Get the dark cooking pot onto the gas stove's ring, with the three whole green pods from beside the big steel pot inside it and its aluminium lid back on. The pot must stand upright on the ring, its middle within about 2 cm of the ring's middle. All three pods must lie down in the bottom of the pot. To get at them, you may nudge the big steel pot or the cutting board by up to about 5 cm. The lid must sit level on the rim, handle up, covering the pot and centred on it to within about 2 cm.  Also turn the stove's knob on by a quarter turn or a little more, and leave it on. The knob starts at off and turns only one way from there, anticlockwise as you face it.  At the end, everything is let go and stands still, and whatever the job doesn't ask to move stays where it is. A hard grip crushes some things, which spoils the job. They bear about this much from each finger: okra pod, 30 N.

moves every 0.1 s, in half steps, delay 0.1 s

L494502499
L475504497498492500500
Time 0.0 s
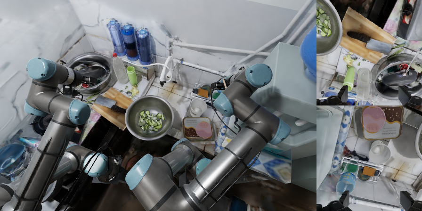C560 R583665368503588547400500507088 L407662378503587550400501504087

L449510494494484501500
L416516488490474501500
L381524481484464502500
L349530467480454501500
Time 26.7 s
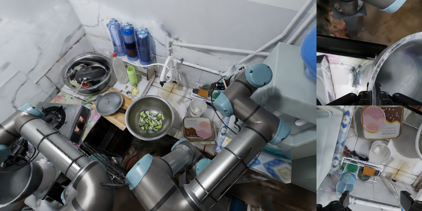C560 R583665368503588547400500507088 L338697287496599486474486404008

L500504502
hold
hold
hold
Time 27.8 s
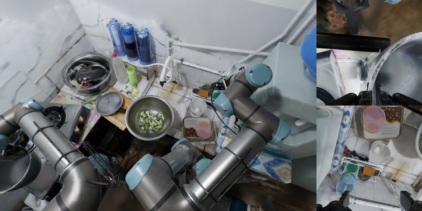C560 R583665368503588547400500507088 L328699311494599486459485410008

L454534728498538500492
L472552786498546502492
L487544719498536502492
L507560763498542502492
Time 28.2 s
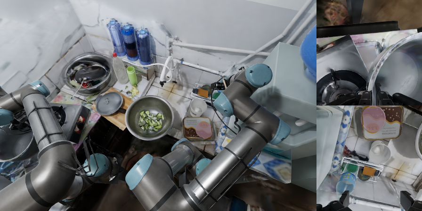C560 R583665368503588547400500507088 L323703338491599487445484418008

L511548698500532502492
L527556714500534502492
L531552682500528500492
L525540636500522500492
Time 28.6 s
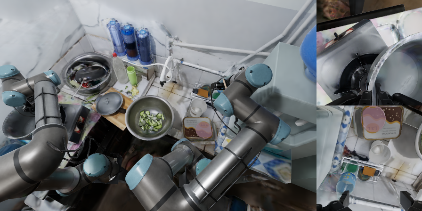C560 R583665368503588547400500507088 L325709364488599488434484426008

L519526588500514500492
L510516549500508500492
L505508524
L502504512
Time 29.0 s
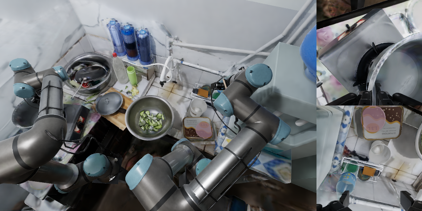C560 R583665368503588547400500507088 L328712374488599489430484430008

L501502506
hold
hold
hold
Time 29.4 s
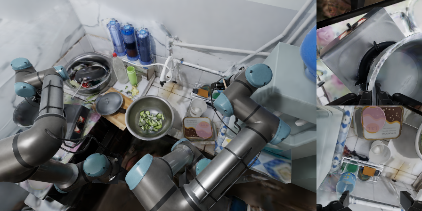C560 R583665368503588547400500507088 L328713375488599489430484431008

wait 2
L500504498
L500510498
L500514498
L502518498
L502520498
L502520498
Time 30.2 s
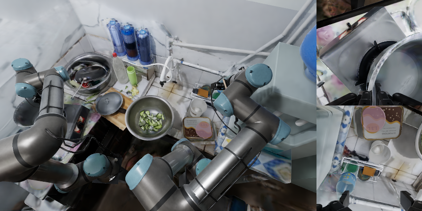C560 R583665368503588547400500507088 L328714375488599489430484431008

L502516498498500500528
L502512500498500500528
L502508500500500500528
L502506500500500500528
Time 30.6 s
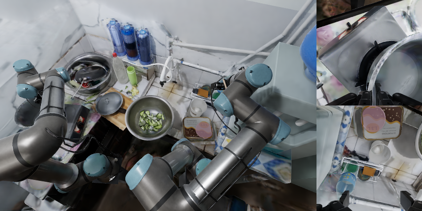C560 R583665368503588547400500507088 L328716375488599489430483431014

L502504498500500500522
L502504498500500500507
hold
hold
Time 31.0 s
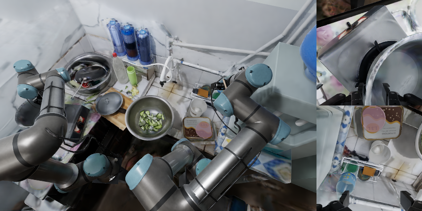C560 R583665368503588547400500507088 L328716375488599489430483431036

hold
hold
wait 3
L500448500500500500492
L500398500500500500492
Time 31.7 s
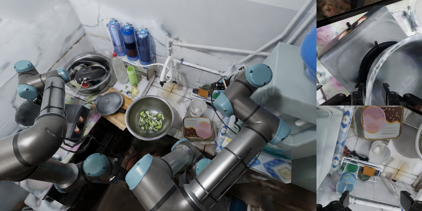C560 R583665368503588547400500507088 L328716375488599489430483431035

L500400500500500500492
L500420500
L500452500
L500474500
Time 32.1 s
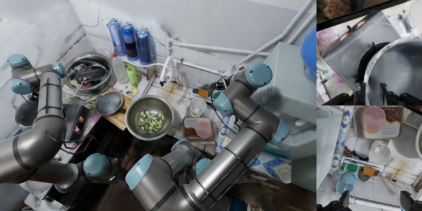C560 R583665368503588547400500507088 L328705375488599489430483431027

L500488500
hold
L500506500
L500510500
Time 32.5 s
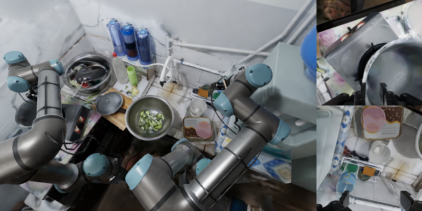C560 R583665368503588547400500507088 L328703375488599489430483431027

L500510500
L500510500
L500508500
L500504500
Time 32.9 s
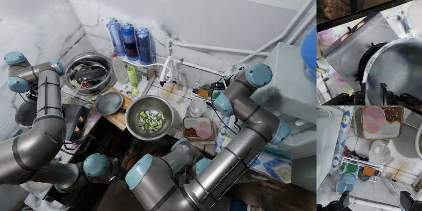C560 R583665368503588547400500507088 L328704375488599489430483431027

hold
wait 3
L500500502500498500500
L504498503504492501500
L509498505508484501500
